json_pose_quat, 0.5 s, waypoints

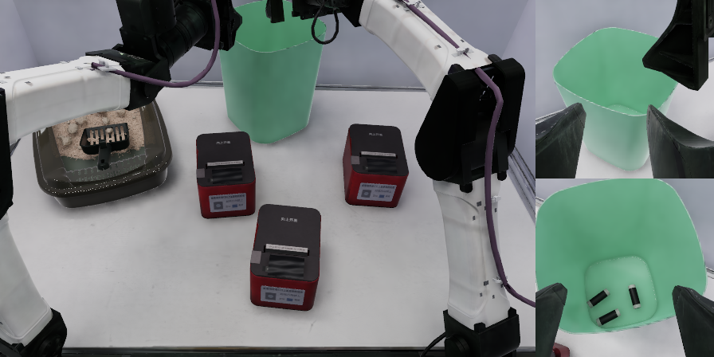R 568 -59 322, 86 38 -34, 40 -92 -1, 88. L 483 63 344, 89 -45 7, -45 -89 0, 47. Camera -243 3 699, 69 -2 -72, -1 -100 2
{"right": {"position": [0.568, -0.059, 0.322], "rotation": [0.119, -0.801, -0.164, -0.564], "gripper": 0.088}, "left": {"position": [0.483, 0.063, 0.344], "rotation": [0.168, 0.664, -0.157, 0.711], "gripper": 0.047}}

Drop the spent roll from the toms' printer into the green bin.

{"right": {"position": [0.557, -0.064, 0.339], "rotation": [0.117, -0.800, -0.165, -0.564]}, "left": {"position": [0.483, 0.063, 0.345], "rotation": [0.164, 0.665, -0.155, 0.712]}}
